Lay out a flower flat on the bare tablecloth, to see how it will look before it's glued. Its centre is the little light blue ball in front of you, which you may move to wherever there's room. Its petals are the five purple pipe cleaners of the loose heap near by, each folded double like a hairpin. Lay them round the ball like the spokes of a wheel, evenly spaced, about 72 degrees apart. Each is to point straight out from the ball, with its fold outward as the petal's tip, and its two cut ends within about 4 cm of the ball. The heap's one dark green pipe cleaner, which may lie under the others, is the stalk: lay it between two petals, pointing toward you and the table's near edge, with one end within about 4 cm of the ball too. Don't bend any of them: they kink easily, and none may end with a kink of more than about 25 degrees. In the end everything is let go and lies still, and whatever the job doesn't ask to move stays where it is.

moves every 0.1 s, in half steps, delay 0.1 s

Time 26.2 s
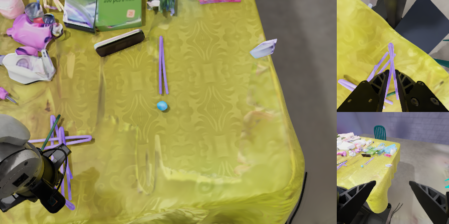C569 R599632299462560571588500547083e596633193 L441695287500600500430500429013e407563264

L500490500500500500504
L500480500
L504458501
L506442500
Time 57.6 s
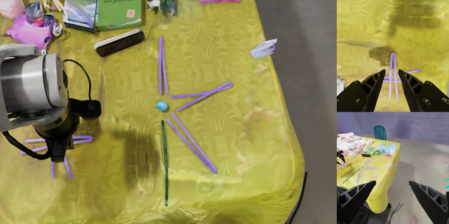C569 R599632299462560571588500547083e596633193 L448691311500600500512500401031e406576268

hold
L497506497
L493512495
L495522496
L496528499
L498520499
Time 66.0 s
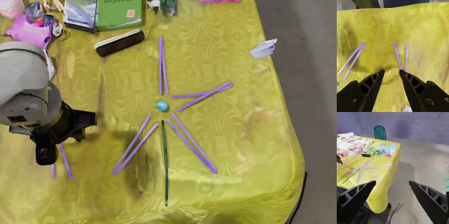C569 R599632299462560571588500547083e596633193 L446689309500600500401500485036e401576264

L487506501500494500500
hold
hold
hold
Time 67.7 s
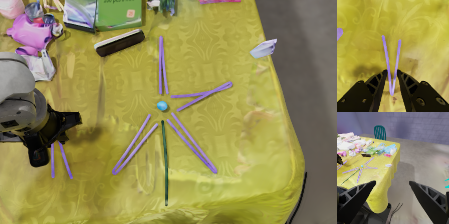C569 R599632299462560571588500547083e596633193 L441696310500600499403500476022e400581263

L500500500500500500494
L500500500500500500489
L500500500500500500494
L500500500500500500494
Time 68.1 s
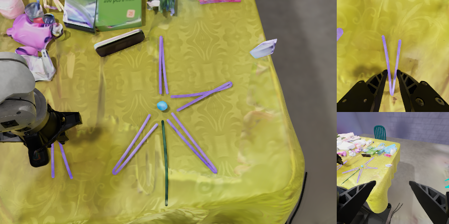C569 R599632299462560571588500547083e596633193 L441696310500600499403500476021e400580263

L500490500500500500494
L500480500500500500504
L504458501
L507442505
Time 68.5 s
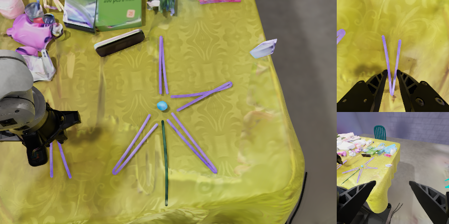C569 R599632299462560571588500547083e596633193 L441694309500600499403499475021e400579263

L519442516503486499500
L529450524503468499500
L540454535500464500500
L546456542500464500500
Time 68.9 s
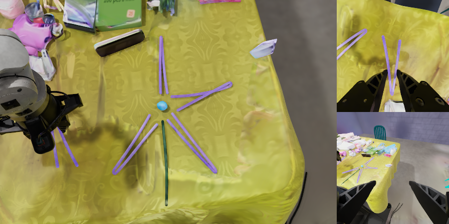C569 R599632299462560571588500547083e596633193 L445683312500600499408500461021e400575262

L527474530502478501500
L506490513502494501500
hold
hold
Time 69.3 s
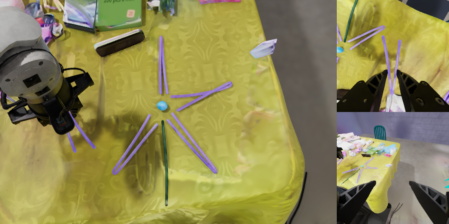C569 R599632299462560571588500547083e596633193 L450679317500600499413500450021e404573266

hold
L505502509500494500500e506500507
L518512526501478498500e523506524
L535526546501458498500e545514544
L550536563501442498500e563522557
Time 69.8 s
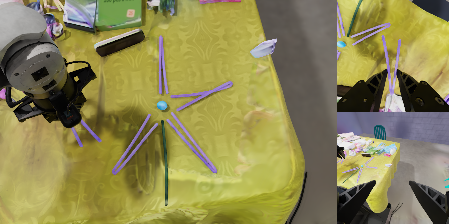C569 R599632299462560571588500547083e596633193 L452681320501600499420500440021e408574269

L563540570503436499500e576530562
L567540565502434501500e581536556
L564538551499440502500e579536546
L554530537499454502500e566532535
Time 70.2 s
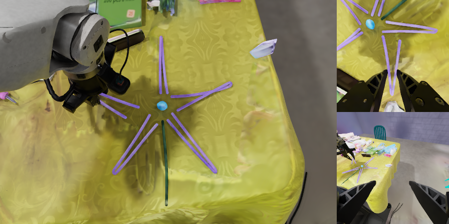C569 R599632299462560571588500547083e596633193 L465688332501600500455501411021e422579280

L534520522499472502500e542522519
L513508510500488500500e517510507
L501502503
hold
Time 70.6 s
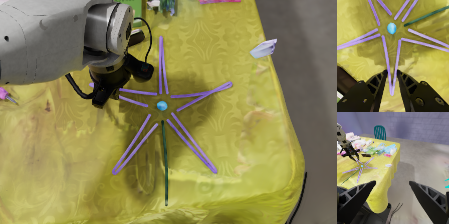C569 R599632299462560571588500547083e596633193 L472692336501600499471500404021e430583284

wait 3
L500504500
L500508500
L500510500
L500508500
L500508500
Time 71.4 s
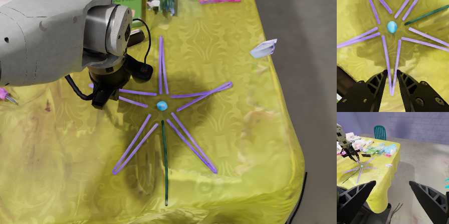C569 R599632299462560571588500547083e596633193 L471693336501600500472500404021e430584284

L500508500
L500508500
L502508501
L500508500
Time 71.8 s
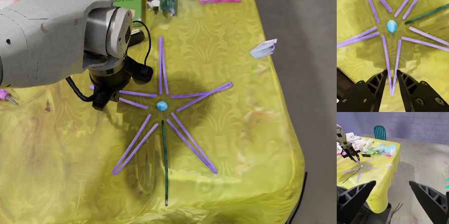C569 R599632299462560571588500547083e596633193 L471694336501600500472500404021e430585284

L500508500
L499508502
L500508500
L500506500
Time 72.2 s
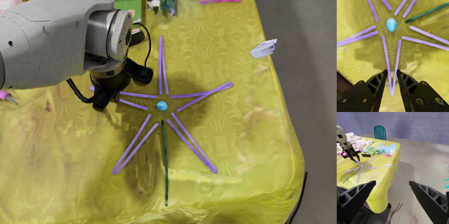C569 R599632299462560571588500547083e596633193 L471695336501600500472500404021e430586284

hold
hold
hold
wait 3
L500500500500500500514
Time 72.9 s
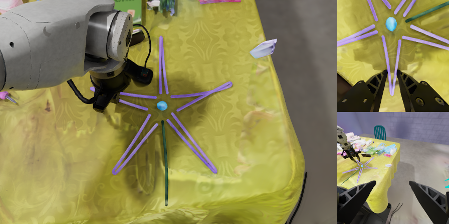C569 R599632299462560571588500547083e596633193 L471696336501600500472500404021e430586284

L500500500500500500514
L500500500500500500510
hold
hold
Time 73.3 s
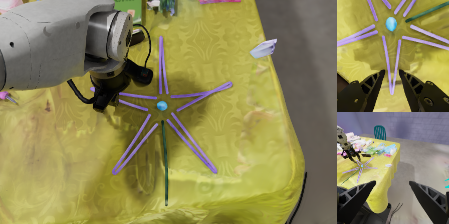C569 R599632299462560571588500547083e596633193 L471696336501600500472500404034e430586284

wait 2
L500490500
L500480500
L499442497
L500412494
L499406470500500500540
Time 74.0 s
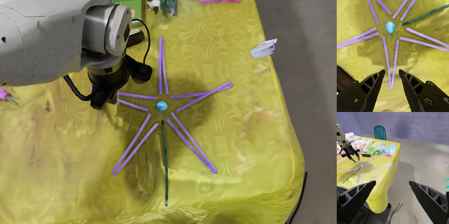C569 R599632299462560571588500547083e596633193 L471689335501600499472500404034e428582283

L494420439500502500540
L493442431498502499535
L496458438498502499515
L497466443500502500506
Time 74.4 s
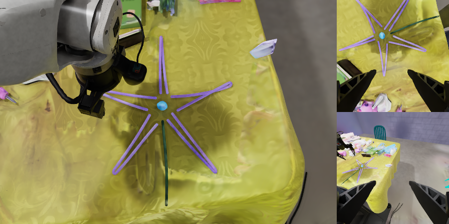C569 R599632299462560571588500547083e596633193 L469674325501600500472500404079e420570277

L496464445
L499478465
L501492487
hold
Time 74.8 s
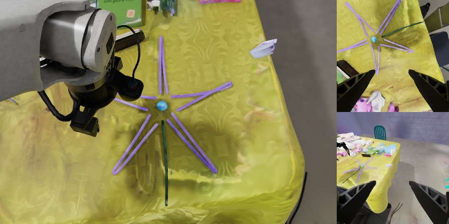C569 R599632299462560571588500547083e596633193 L469669317501600500471500404082e415566273

hold
hold
hold
hold
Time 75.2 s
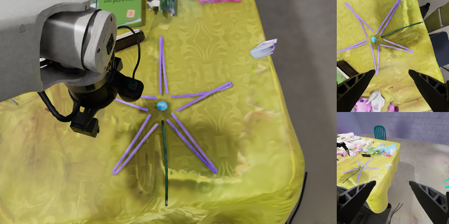C569 R599632299462560571588500547083e596633193 L469669317501600500471500404082e415566273

hold
hold
hold
hold
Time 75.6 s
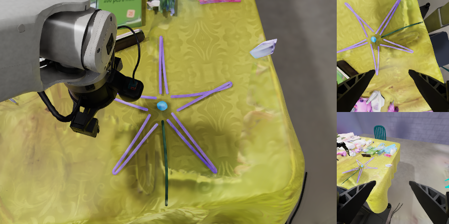C569 R599632299462560571588500547083e596633193 L469669317501600500471500404082e415566273

hold
hold
hold
hold
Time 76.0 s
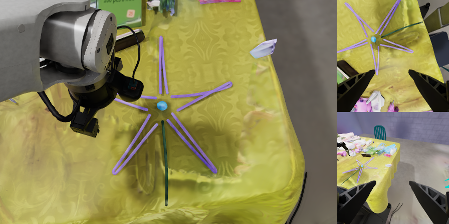C569 R599632299462560571588500547083e596633193 L469669317501600500471500404082e415566273

done
